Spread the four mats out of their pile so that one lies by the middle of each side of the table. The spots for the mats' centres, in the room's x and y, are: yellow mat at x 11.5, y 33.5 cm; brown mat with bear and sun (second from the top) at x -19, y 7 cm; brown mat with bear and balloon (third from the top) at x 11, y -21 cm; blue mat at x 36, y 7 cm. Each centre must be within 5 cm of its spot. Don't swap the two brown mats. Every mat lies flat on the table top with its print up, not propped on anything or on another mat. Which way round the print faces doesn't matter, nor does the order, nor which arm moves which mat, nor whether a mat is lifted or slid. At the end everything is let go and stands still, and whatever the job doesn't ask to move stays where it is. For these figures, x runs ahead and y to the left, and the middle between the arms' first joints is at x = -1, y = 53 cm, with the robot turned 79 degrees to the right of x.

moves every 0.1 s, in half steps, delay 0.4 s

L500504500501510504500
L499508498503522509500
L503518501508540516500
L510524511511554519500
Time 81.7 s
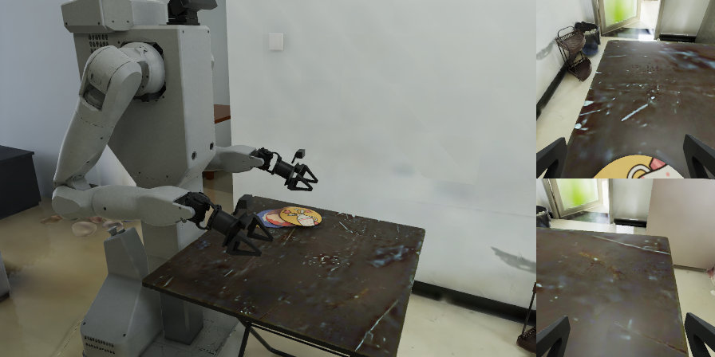C520 R499633482587536467466497406089e352623543 L544636601587538469466501406089e393624649

L510538509512568526500e627480664
L508550510516578531500e658464680
L507562514518588536500e692446689
L509574518520600542500e725426692
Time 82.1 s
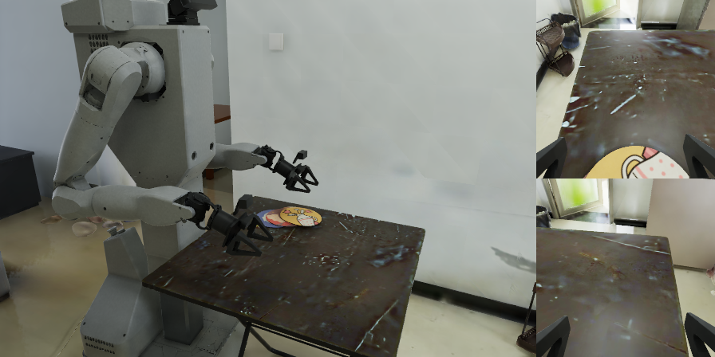C520 R499633482587536467466497406089e352623543 L544639600576546454448499414089e400624659

L510584526521606546500e746414680
L509592531522612547500e762404661
L511586541522600543500e744408634
L515578552523590538500e724412609
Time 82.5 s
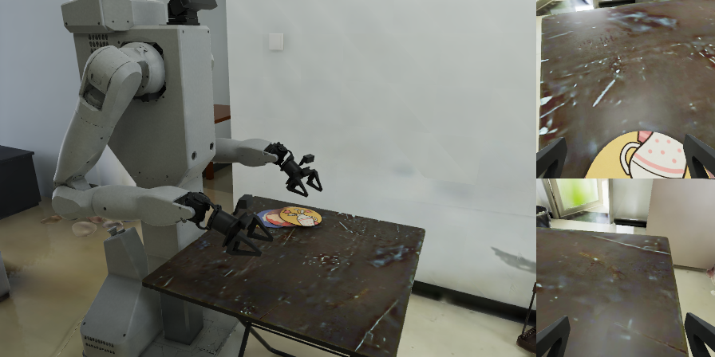C520 R499633482587536467466497406089e352623543 L545644599556555437427496432089e415621676

L520558559520570531500e681422587
L522538560517550523500e637436565
L524520553514530514500e591452545
L522504537508514505500e548472525
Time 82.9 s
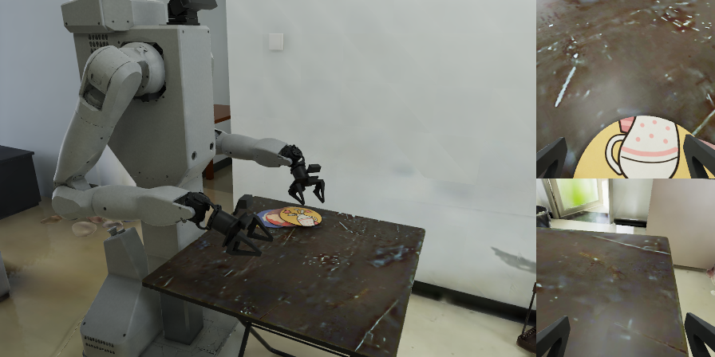C520 R499633482587536467466497406089e352623543 L543654595524563426409487460089e435616689

L511496513
L494498496
L487504494
L493502498
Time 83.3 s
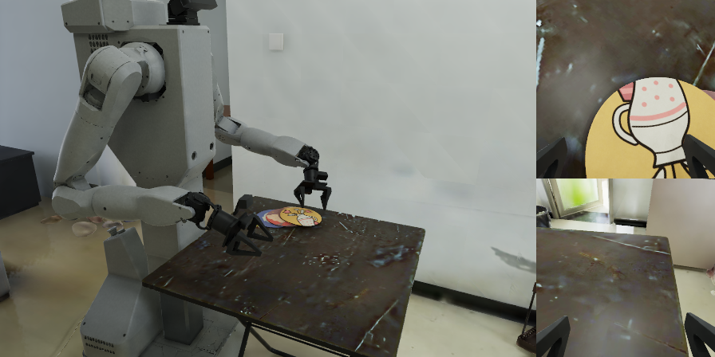C520 R499633482587536467466497406089e352623543 L548658604503570429404482478089e452609697

L494502502
L496502501
hold
hold
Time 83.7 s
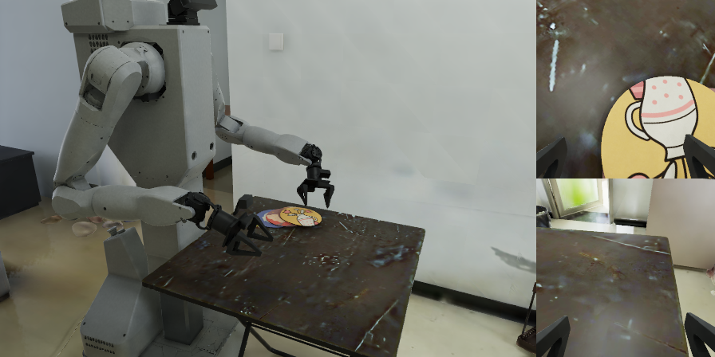C520 R499633482587536467466497406089e352623543 L547658603502570429404481479089e453608697

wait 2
L491514505
L485528510500498500500
L486534507
L493534505
L498524501
